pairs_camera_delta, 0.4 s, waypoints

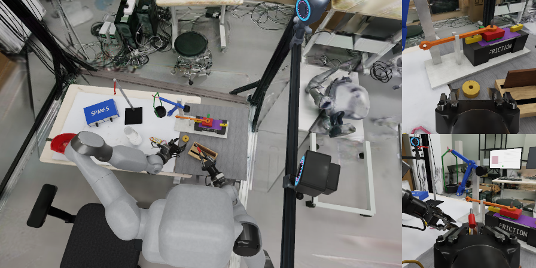R -6 103 1177, -49 -70 52, 86 -47 19, 14. L -117 46 1291, 44 -38 81, 82 54 -20, 58. Camera 1294, 1 -36 -93

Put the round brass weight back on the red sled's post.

R: position x=+0 y=+0 z=+0 grip=-14 | L: position x=-6 y=+4 z=+8 rotation rx=-0.1 ry=-0.3 rz=-0.7 grip=+1
